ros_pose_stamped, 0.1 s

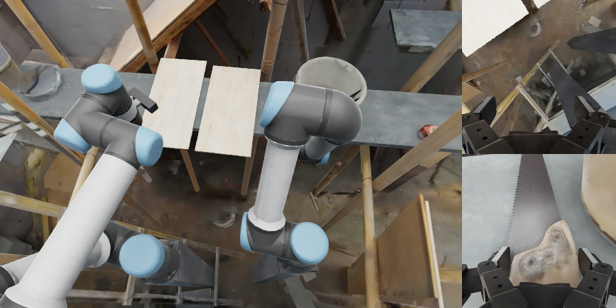R 594 -300 20, 61 -21 -76, -33 -95 0, 72. L 332 243 319, 2 0 -100, -69 -73 -1, 85. Camera -110 -27 1049, 45 -1 -89, -7 -100 -2
right_pose: {position: {x: 0.5941, y: -0.3000, z: 0.0203}, orientation: {x: 0.926, y: -0.155, z: 0.338, w: 0.058}}
right_gripper: {position: 0.0719}
left_pose: {position: {x: 0.3321, y: 0.2429, z: 0.3191}, orientation: {x: -0.929, y: 0.370, z: -0.010, w: 0.001}}
left_gripper: {position: 0.0849}

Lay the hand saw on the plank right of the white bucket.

right_pose: {position: {x: 0.5913, y: -0.2937, z: 0.0301}, orientation: {x: 0.926, y: -0.155, z: 0.339, w: 0.057}}
right_gripper: {position: 0.0319}
left_pose: {position: {x: 0.3320, y: 0.2430, z: 0.3190}, orientation: {x: -0.929, y: 0.370, z: -0.010, w: 0.001}}
